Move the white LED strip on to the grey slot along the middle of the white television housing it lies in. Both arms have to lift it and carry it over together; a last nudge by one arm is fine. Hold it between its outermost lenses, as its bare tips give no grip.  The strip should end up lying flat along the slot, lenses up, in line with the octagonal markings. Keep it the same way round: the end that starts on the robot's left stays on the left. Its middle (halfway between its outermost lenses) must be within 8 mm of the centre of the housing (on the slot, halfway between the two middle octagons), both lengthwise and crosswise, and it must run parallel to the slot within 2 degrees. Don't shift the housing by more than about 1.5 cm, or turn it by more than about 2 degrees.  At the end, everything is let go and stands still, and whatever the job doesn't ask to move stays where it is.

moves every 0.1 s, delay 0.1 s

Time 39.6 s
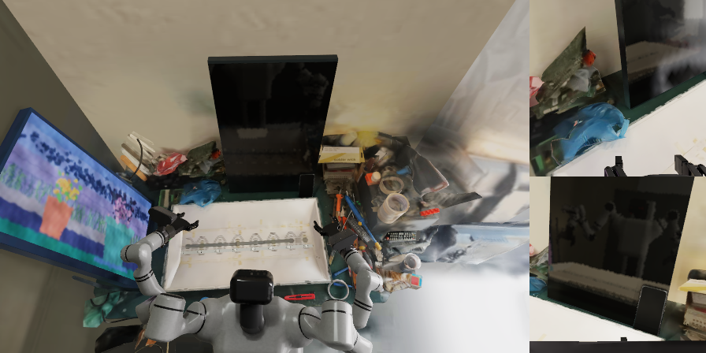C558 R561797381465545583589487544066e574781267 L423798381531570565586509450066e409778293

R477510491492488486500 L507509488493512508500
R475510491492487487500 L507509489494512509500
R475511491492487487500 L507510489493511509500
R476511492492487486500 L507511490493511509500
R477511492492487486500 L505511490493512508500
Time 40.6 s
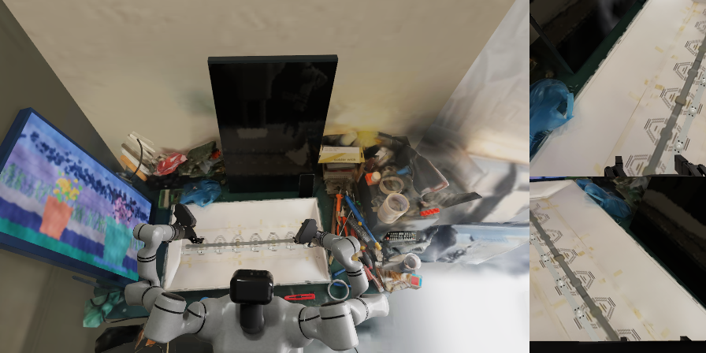C558 R538809372464581547552476582066e587771294 L430810370527590534555515418066e402770303

R481512494492487488500 L504512493494511508500
R481512495492488488500 L504512493494511508500
R482513495492488487500 L504514492494511509500
R481513494492487488500 L505514493494512509500
R481513495492487488500 L505514493493512508500e499489515
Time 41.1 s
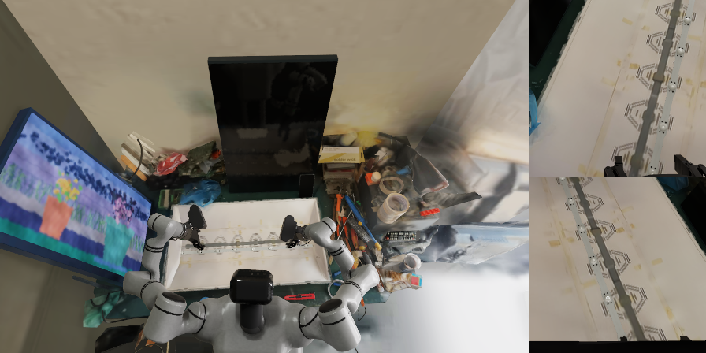C558 R529817369475593526528481594066e581764313 L432817365518597519535512407066e401765309

R481514494492487488500 L505514494493511508500e500488515
R488508497495492493500 L502507498497506505500
R490507497496493494500 L502506499498506504500
R491510496495493493500 L502509497496507505500
R488509496495492493500 L504509497496507505500
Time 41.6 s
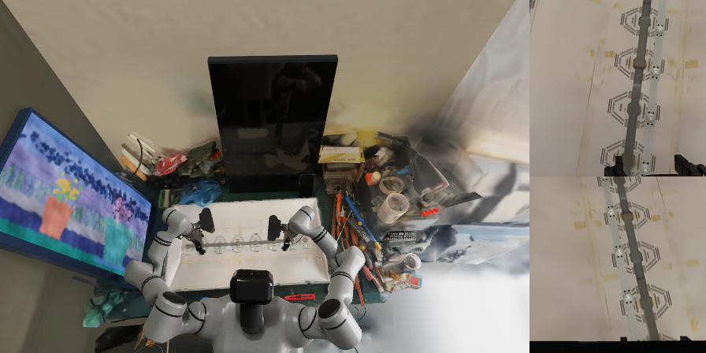C558 R523823367488599510508491599066e569758324 L434823362508599507518506402066e402762315

R493505498497495496500 L503505498498505503500e500494506
R494504498497496496500 L502505498498504502500e498493505
R495506497497496496500 L500504500498503502500
R493505497497495496500 L501504500498504503500
R494505498497496496500 L502505499498504503500
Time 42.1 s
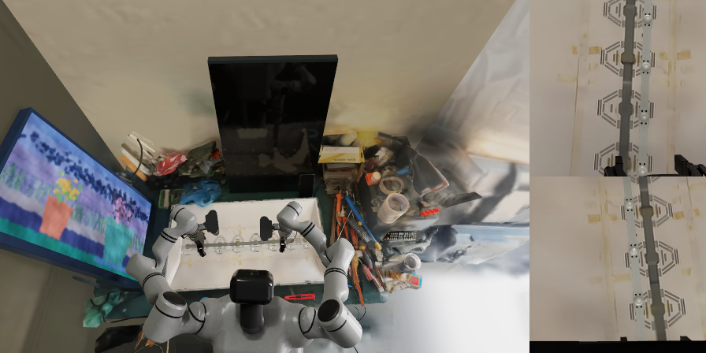C558 R520826366496600503499497600066e561755329 L434826361503600503511502401066e403760318

R494505498498496497500 L503505499498504502500
R494505498498496497500 L502505498498504502500
R496504498498497498500 L502503499
R496501500 L502501500
hold
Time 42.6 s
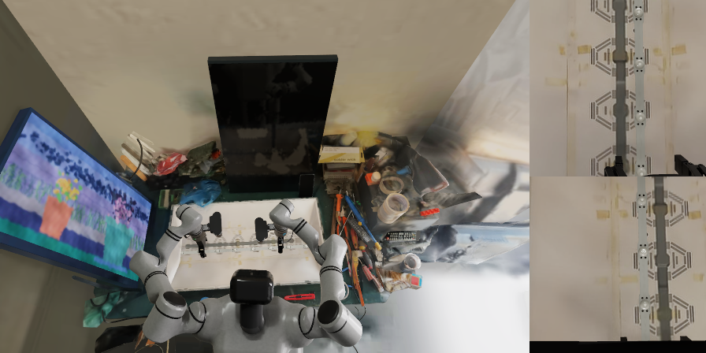C558 R519828365500600500494500600066e556753331 L435828360500600500506500400066e405760320

hold
hold
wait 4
R502508499500500500460 L502508500500500500460
R503515499500500500460 L504516500500500500460
R505521499500501499469 L504521499500499500468
